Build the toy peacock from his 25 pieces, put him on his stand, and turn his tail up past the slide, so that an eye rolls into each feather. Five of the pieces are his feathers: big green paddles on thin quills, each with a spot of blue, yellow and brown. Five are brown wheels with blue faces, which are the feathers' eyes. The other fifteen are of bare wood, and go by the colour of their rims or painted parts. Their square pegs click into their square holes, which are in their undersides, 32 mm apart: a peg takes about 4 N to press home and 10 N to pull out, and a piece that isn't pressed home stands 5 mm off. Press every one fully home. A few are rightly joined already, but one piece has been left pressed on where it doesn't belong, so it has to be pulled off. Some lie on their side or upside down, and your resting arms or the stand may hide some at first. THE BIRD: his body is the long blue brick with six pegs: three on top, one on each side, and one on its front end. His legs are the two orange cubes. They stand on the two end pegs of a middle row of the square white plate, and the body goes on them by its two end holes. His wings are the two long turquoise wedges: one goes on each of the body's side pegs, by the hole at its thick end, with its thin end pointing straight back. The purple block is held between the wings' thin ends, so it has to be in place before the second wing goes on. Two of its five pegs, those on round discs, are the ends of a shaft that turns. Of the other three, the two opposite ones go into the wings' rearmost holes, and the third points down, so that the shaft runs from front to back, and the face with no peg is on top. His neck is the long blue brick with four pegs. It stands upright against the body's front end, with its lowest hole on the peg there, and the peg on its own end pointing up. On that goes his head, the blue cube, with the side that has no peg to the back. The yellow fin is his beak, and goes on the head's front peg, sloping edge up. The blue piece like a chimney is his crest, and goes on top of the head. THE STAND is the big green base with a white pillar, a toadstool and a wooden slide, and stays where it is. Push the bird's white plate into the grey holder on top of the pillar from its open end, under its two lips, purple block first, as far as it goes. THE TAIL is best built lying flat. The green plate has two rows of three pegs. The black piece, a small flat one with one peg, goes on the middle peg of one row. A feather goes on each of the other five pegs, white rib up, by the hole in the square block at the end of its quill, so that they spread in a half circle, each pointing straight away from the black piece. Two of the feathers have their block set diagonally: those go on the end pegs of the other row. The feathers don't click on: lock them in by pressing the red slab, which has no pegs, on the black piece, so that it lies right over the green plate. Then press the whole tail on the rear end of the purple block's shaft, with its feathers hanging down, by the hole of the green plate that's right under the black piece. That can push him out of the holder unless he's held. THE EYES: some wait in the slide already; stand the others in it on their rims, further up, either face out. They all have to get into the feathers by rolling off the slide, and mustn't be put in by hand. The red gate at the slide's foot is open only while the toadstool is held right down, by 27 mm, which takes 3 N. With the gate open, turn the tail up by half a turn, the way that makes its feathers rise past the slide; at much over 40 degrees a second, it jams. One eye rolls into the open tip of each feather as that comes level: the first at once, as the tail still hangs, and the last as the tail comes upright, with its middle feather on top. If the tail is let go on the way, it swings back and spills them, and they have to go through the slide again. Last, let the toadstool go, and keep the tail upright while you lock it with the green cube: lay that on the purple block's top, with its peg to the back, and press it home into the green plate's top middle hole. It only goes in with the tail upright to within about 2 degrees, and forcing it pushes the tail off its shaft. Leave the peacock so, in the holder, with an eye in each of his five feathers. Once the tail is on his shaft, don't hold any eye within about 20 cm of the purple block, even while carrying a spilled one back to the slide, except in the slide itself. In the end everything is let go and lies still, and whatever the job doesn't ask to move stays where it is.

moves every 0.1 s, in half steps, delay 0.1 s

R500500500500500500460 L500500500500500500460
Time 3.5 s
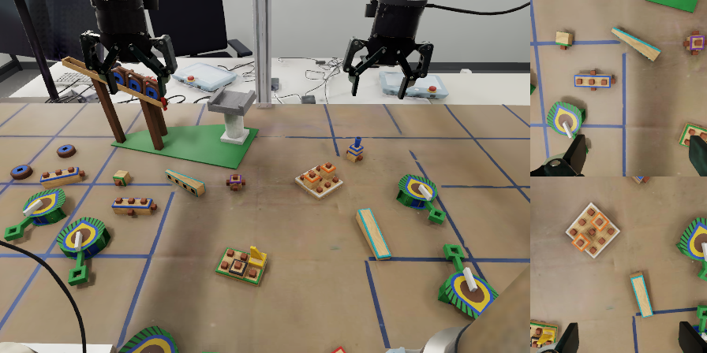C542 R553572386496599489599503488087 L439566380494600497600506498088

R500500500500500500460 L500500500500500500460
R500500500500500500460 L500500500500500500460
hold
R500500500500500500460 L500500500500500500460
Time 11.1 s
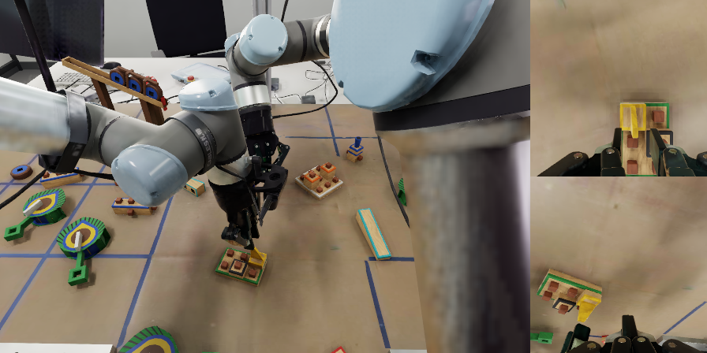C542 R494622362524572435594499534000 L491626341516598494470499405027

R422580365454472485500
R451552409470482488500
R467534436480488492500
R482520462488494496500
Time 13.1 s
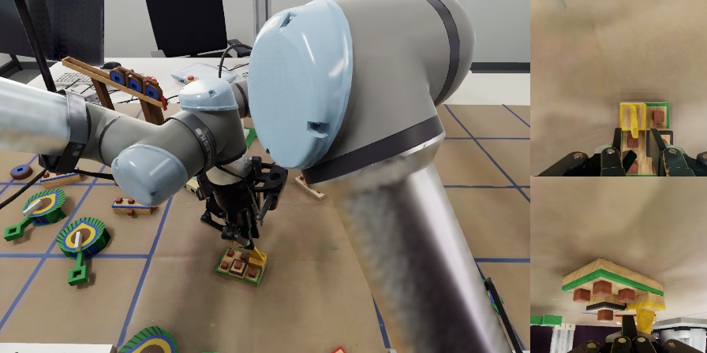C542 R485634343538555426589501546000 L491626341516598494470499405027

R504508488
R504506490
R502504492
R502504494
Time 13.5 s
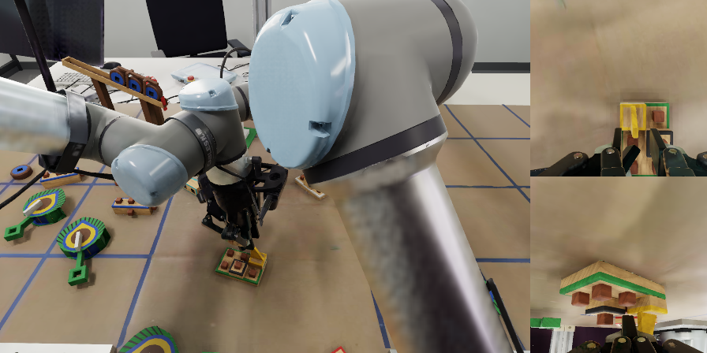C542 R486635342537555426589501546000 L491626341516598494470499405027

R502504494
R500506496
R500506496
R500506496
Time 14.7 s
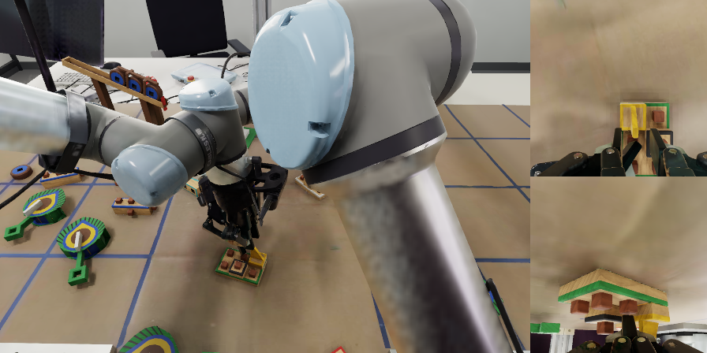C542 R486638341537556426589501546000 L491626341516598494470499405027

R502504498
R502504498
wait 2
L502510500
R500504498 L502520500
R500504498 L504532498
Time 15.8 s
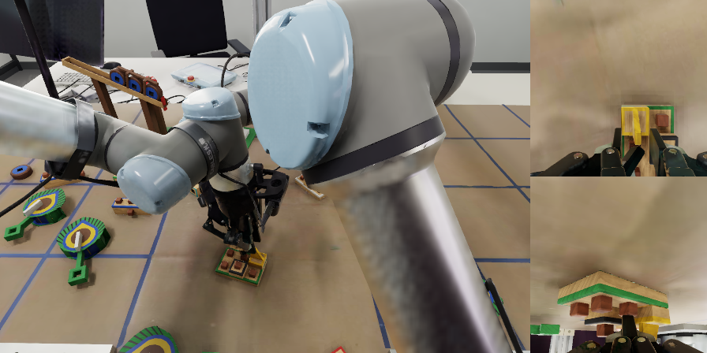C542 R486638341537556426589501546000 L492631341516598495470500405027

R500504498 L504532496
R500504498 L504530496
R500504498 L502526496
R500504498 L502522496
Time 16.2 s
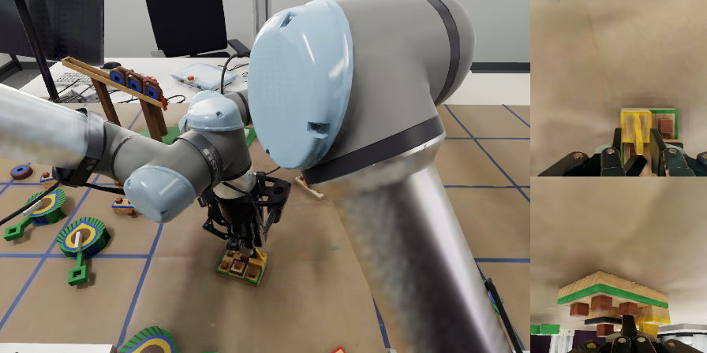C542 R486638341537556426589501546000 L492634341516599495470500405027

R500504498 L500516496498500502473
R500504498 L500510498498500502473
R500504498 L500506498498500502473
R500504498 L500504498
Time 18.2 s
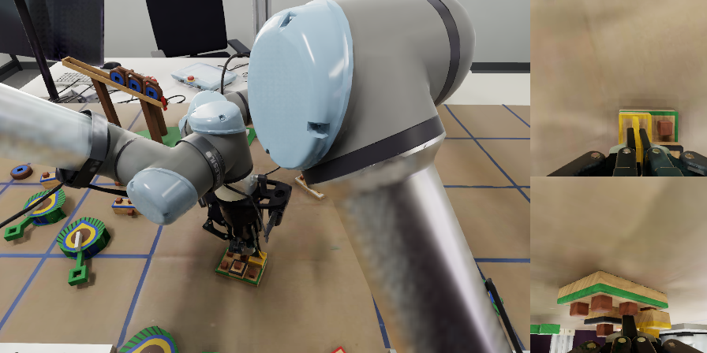C542 R486638341537556426589501545000 L492635340515599494470499405006

hold
L500500500
L500496500
R498496504 L500494500
R496492506 L500490500
R494484512 L500488500
R492478516 L500488500
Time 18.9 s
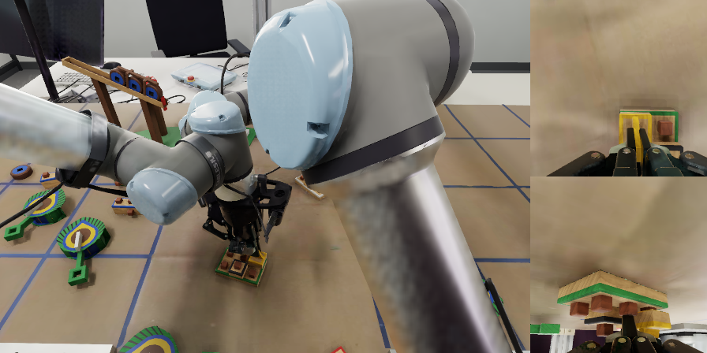C542 R486637341537556426589501545000 L492634340515599494470499405006

R492478516 L500490500
R490474520 L500484500
R490472522 L500478500
R488470526500500500530 L500472500
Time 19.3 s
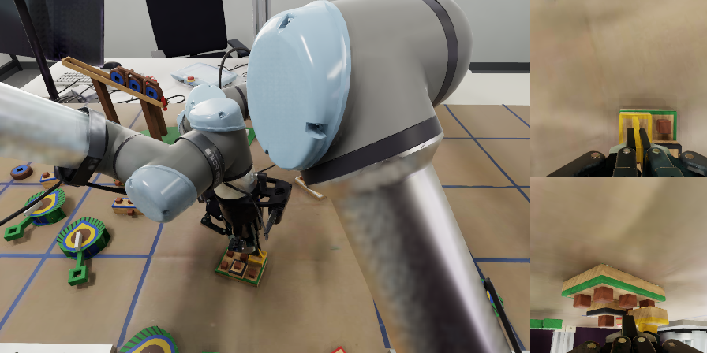C542 R485634344537556426589501545000 L492633340515599494470499405006

R486468528500500500530 L500468500
R488474526500500500530 L500474500
R492480520500500500530 L500482500
R494486516500500500516 L500488500
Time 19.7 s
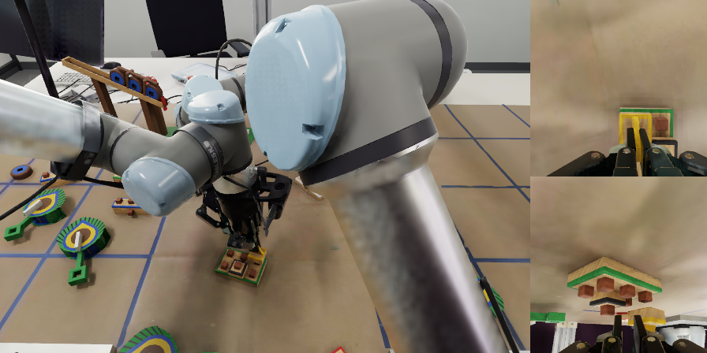C542 R483631346537555426589501545028 L492630340515599494470499405006

R496490512 L500494500
R496492510 L500496500
R498492508
R498492508
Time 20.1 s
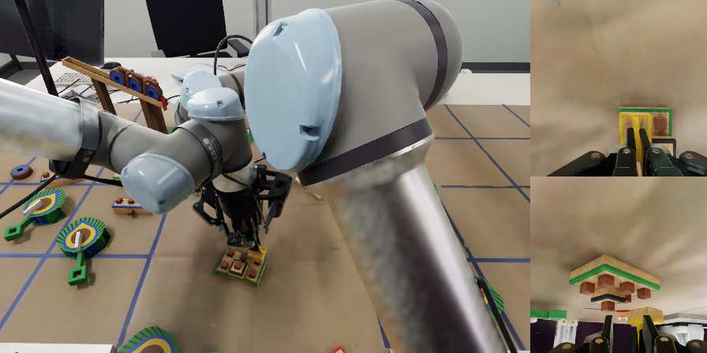C542 R483630347538555426589501545030 L492629340515599494470499405006

R498492508
R498494508
R498494508
R498494508
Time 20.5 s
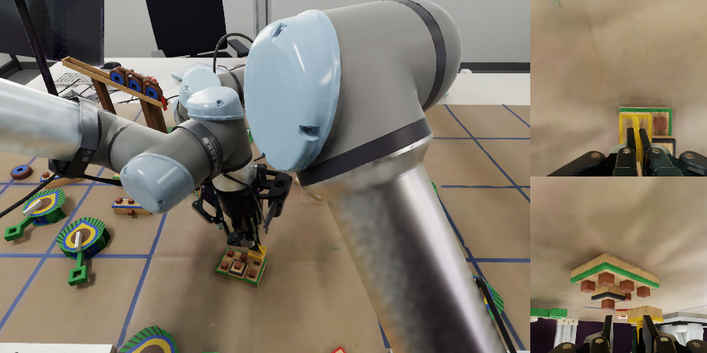C542 R482630348538555426589501545030 L492629340515599494470499405006

R498494508
R498496506
R500496506
R500498504
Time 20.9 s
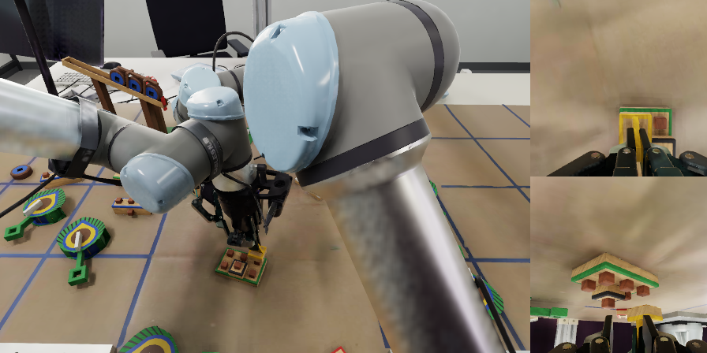C542 R482629349538555426589501545030 L492629340515599494470499405006

hold
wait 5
R510500516506504500500
R537500558520516498500
R577498617540534492500
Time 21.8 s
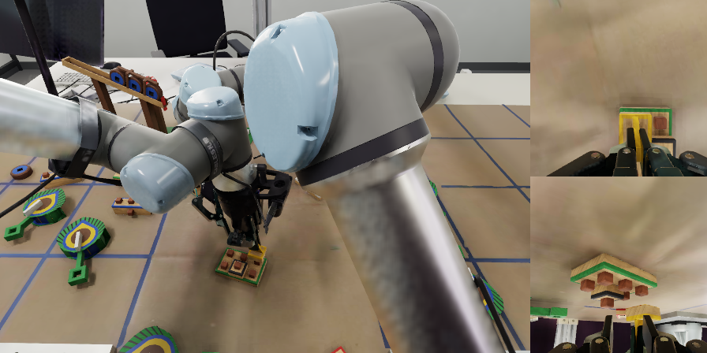C542 R483629350537556426589500545030 L492629340515599494470499405006

R628490679562554487500
R679480726578572481500
R654480686566562483500
R682470696570570479500
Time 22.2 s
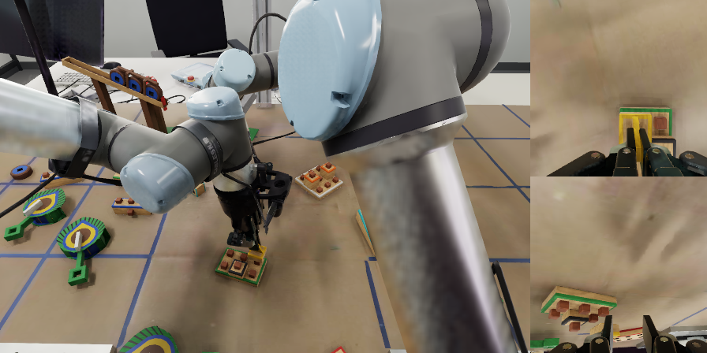C542 R500628375523574437597485518030 L492629340515599494470499405006

R696462688570574477500
R658468644554558483500
R659464632552558483500
R629468599540546486500
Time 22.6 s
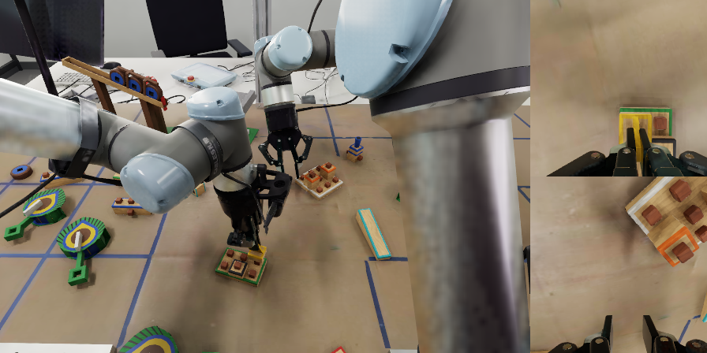C542 R521624394515587452596477488030 L492629340515599494470499405006

R593476567528532490500
R558484541518522494500
R532490522510512496500
R516494510506506498500
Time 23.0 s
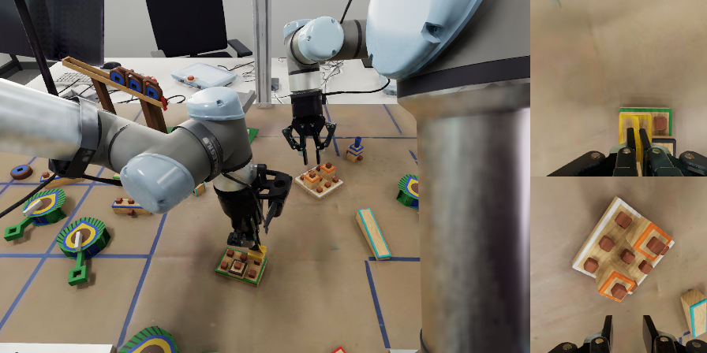C542 R529622400513590459594475476030 L492629340515599494470499405006

R508496504
R504498500
hold
hold
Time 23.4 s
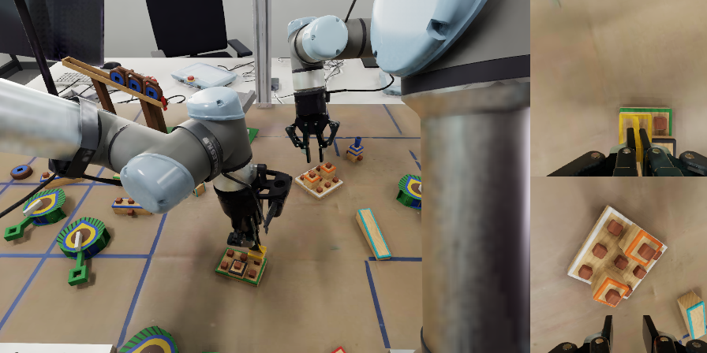C542 R530622401513591460593475474030 L492629340515599494470499405006

R502502504502502500500
R514510522510508496500
R535518548522520492500
R557528575536532488500
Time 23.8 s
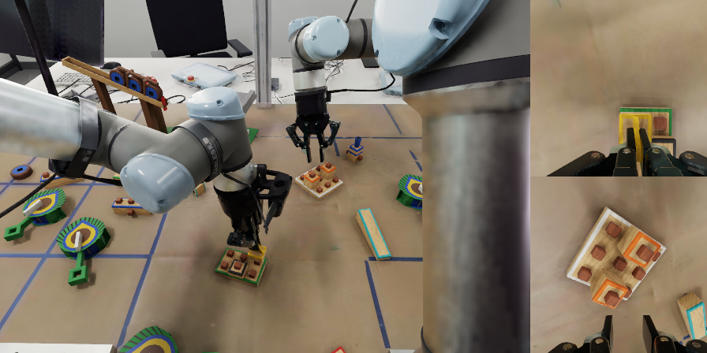C542 R531623402513592462592475471030 L492629340515599494470499405006

R581532599550544483500
R601530617562556481500
R619524625568564481500
R629514625572568481500
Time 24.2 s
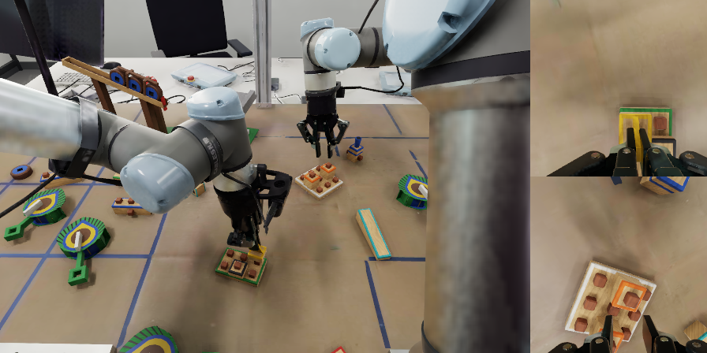C542 R543627416515597483581478445030 L492629340515599494470499405006

R631504617572568483500
R625494601566564487500
R609488581558554489500
R583488559544542494500
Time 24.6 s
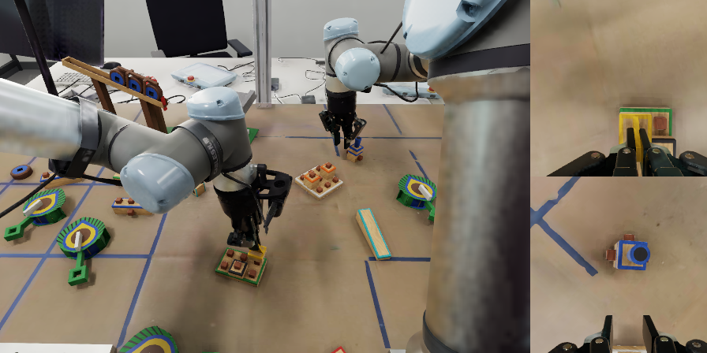C542 R557627428519598504564491424030 L492629340515599494470499405006

R554490537528528496500
R532494522516516498500
R516498510508508500500
R508500504
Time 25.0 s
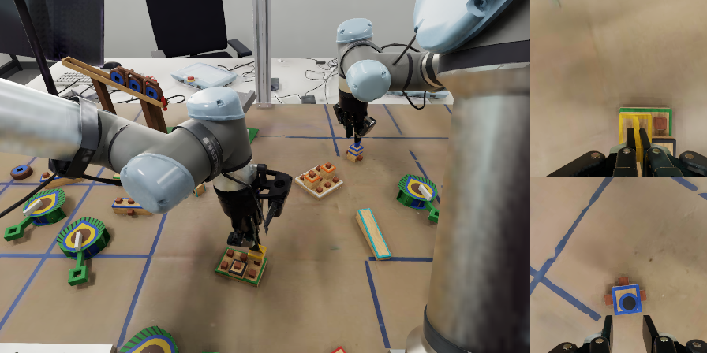C542 R563626433521597513555499416030 L492629340515599494470499405006

hold
hold
hold
hold
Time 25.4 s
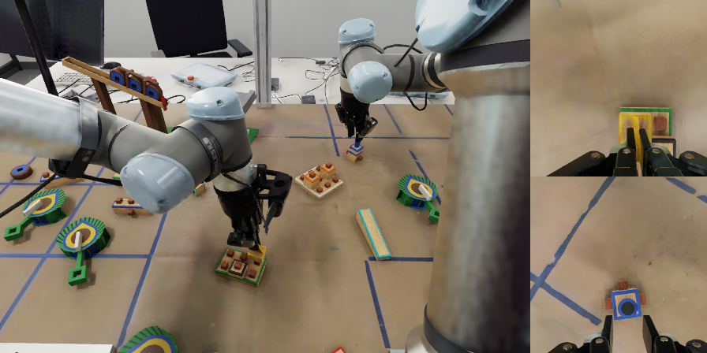C542 R564626433521597514554500416030 L492629340515599494470499405006

hold
R498500500500500500540
R498500500500500500540
R498500500500500498540
R500500500500500498540
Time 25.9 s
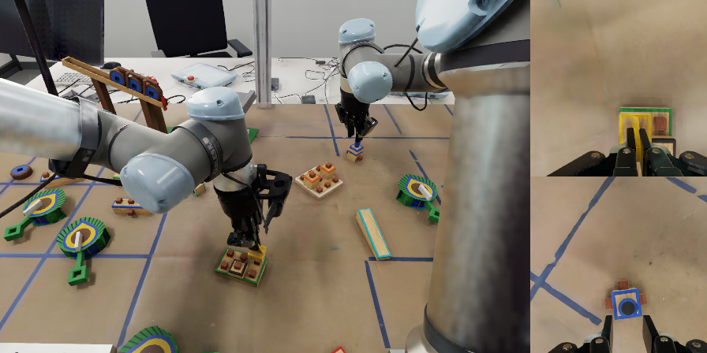C542 R564626433521597514554500416043 L492629340515599494470499405006

R500500500500500500530
R500500500500500500515
R500502500
R500502500
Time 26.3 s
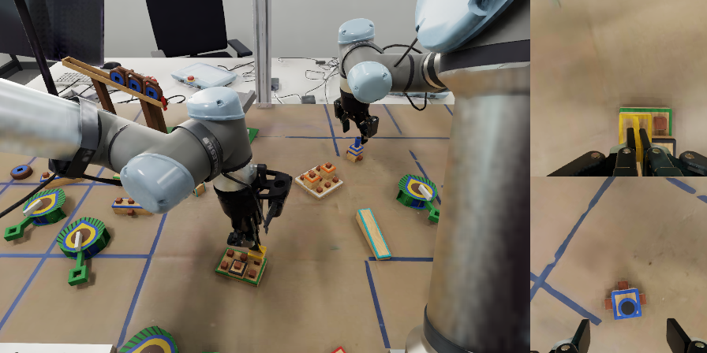C542 R564625433522597514554500416073 L492629340515599494470499405006

R500502502
R500502502
R500500502
hold
hold
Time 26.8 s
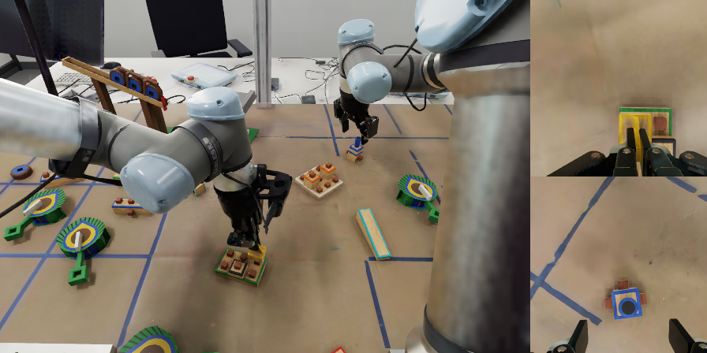C542 R564626433521597514554500416073 L492629340515599494470499405006

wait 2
R502510498500488500500
R506520496500476498500
R508532496500474498500
R508540496500476498500
R508544500500484500500
R508546502500490500500
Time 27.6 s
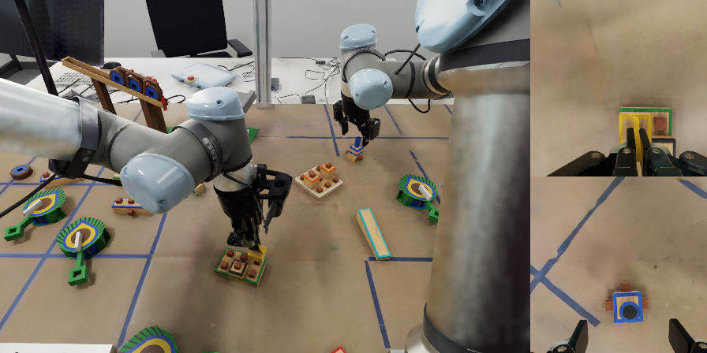C542 R565629433520596517562500422073 L492629340515599494470499405006

R508546504
R510546504
R510546504
R510546504
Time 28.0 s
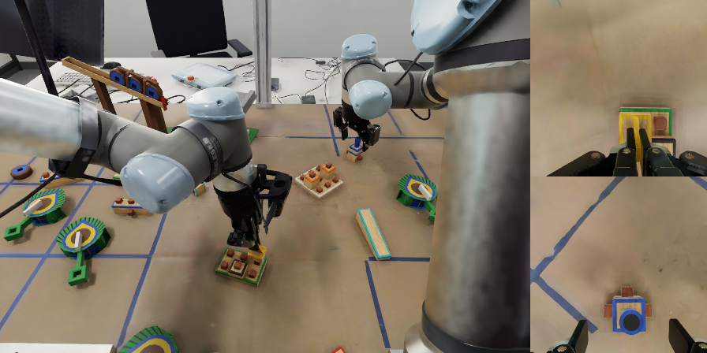C542 R566634434520596517564500423073 L492629340515599494470499405006

R508546504
R508544504
R506536502
R506534502
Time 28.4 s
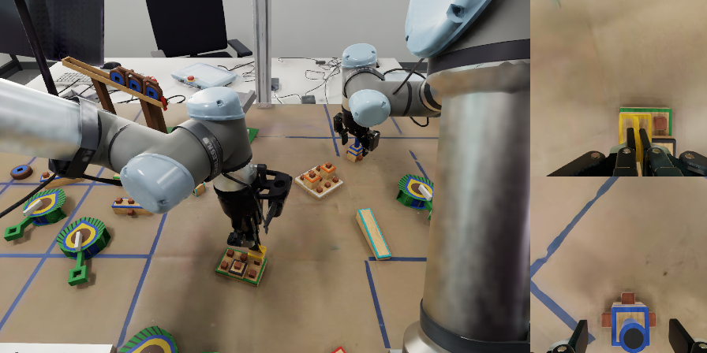C542 R567639435520596517564500423073 L492629340515599494470499405006

R506530502
R504524500
R504520500
R504518500
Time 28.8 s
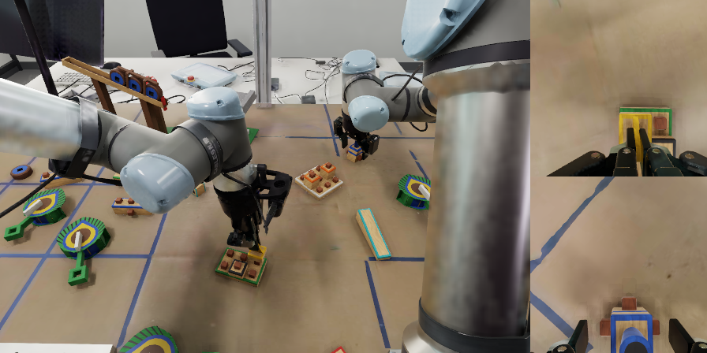C542 R567642435520596517564500423073 L492629340515599494470499405006

R502514498498500500460
R502510498498500500460
R500506498498500500460
hold
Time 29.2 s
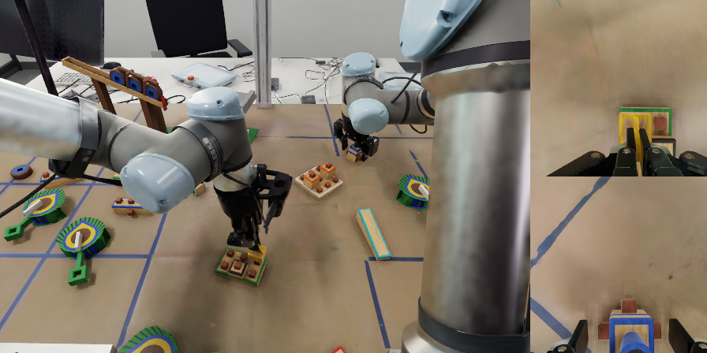C542 R568644435520597517564500423059 L492629340515599494470499405006

R500502500500500500460
R500502498500500500460
R500502498500500500460
R500500498500500500460
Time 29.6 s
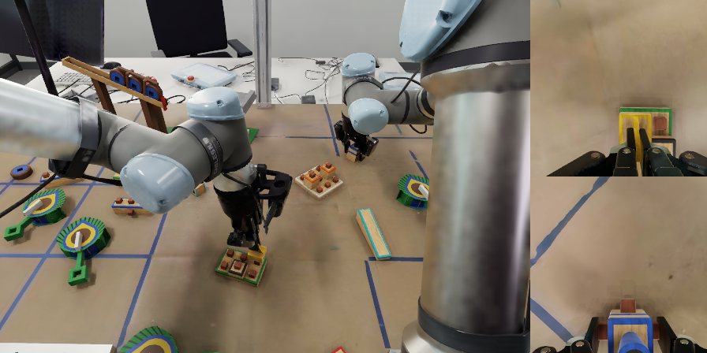C542 R568644435520597517564500423054 L492629340515599494470499405006

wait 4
R500492498
R500482498
R500474498
R500464500
R500458502
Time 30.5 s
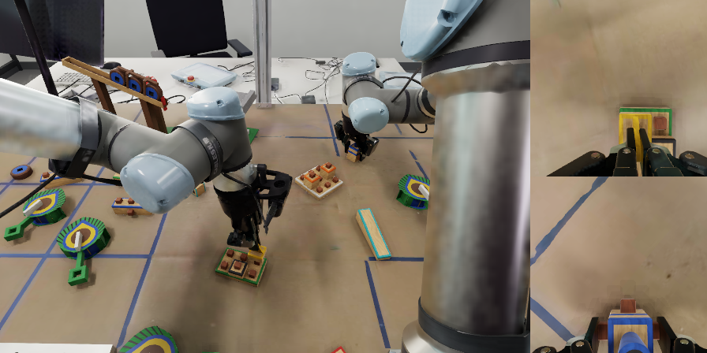C542 R568643435520597516564500423054 L492629340515599494470499405006

R500456504
R500464504
R500472504
R500482502
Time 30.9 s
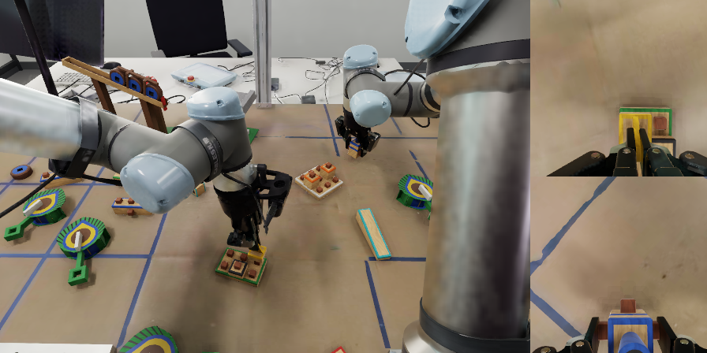C542 R568639435520597516564500423054 L492629340515599494470499405006

R500488502
R500490502
R500492502
R500494502
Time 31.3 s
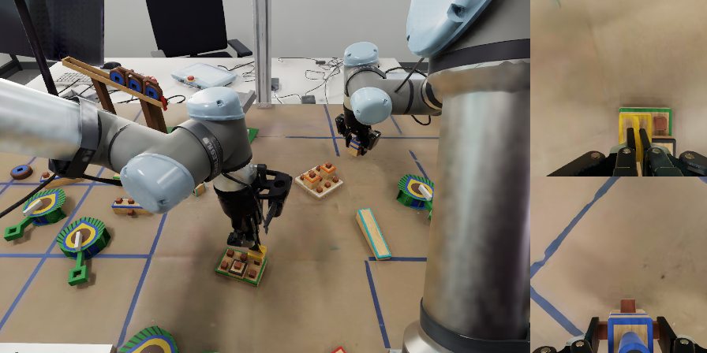C542 R568638435520597516564500423054 L492629340515599494470499405006

R500494502
hold
hold
hold
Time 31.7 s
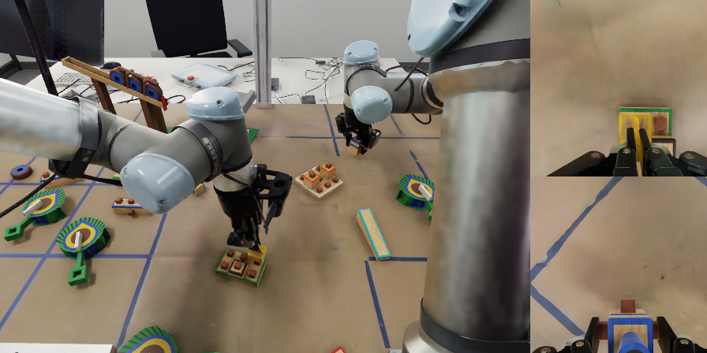C542 R568637435520597517564500423054 L492629340515599494470499405006

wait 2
R496502502
R488504508504496502490
R472506516508490504490
R452508527514482508490
R430510535520474512490
R410508541526464514490
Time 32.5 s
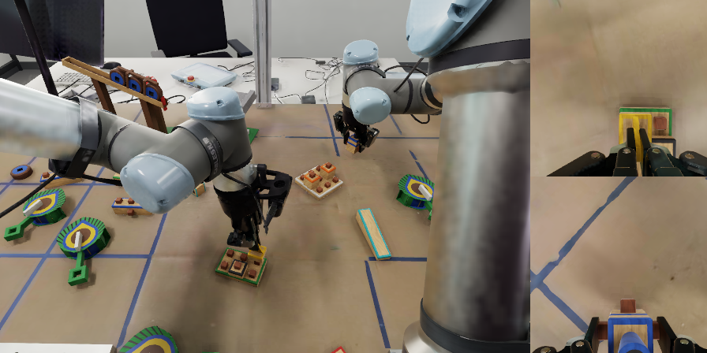C542 R563637438516596523569506428054 L492629340515599494470499405006

R391504547534458516490
R373496551540450518490
R357488550546442517490
R342476544550436517490
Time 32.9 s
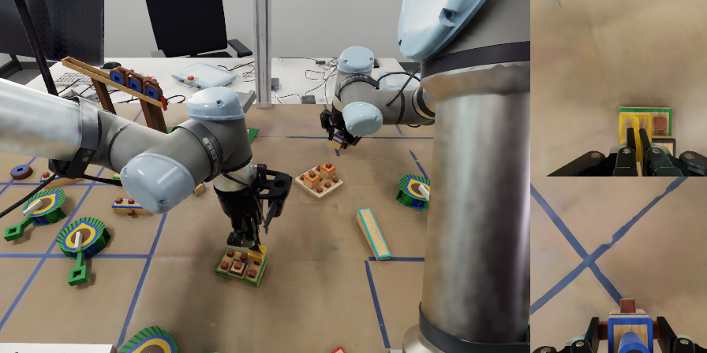C542 R551636444505592538579520441054 L492629340515599494470499405006

R330464534556432515490
R320450522562428513490
R314438506566424511490
R310426486570422509490
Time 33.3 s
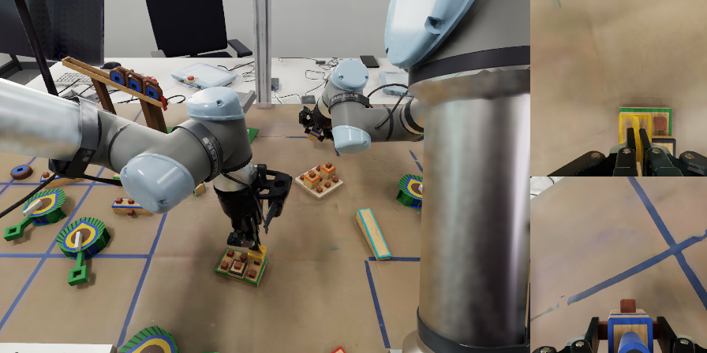C542 R531631449485580558589536473054 L492629340515599494470499405006

R310416466574420505490
R313408444578420503490
R319404422580422499490
R329402402580424497490
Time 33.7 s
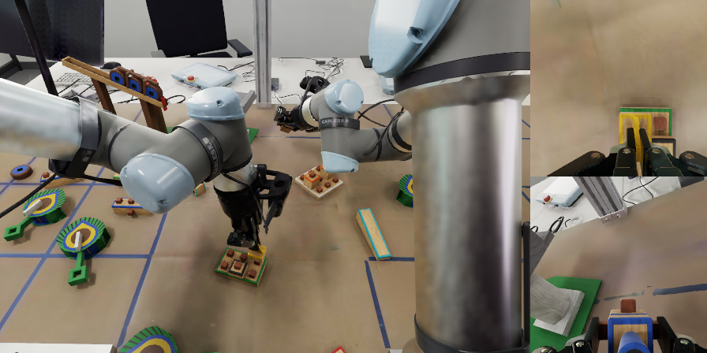C542 R505619444459556572590539521054 L492629340515599494470499405006

R341402386580428495490
R353406374578434495490
R368414365576438493490
R382422361572444493490
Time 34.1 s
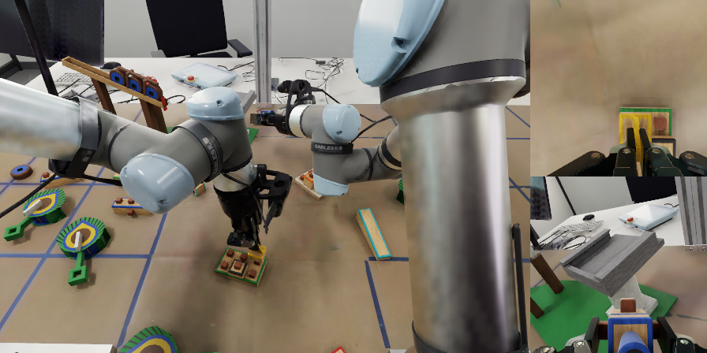C542 R487606431439533572579525556054 L492629340515599494470499405006

R398432363568450493490
R415444371560458493490
R431454385552464495490
R447466405542472496490
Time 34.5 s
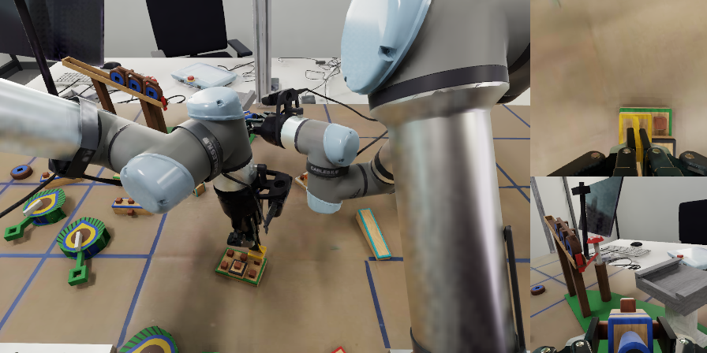C542 R477599417427518567568507573054 L492629340515599494470499405006

R463478428530480498490
R477488452518488498490
R486496472510492498490
R492500484504496498490
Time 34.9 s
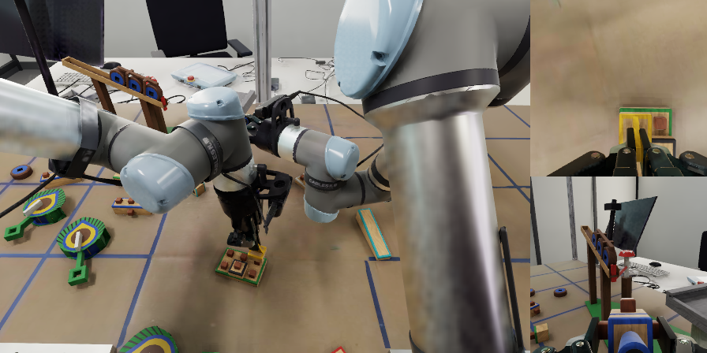C542 R473596409423511562563498578054 L492629340515599494470499405006

R496504490
R498504494
R498504496
R498502496
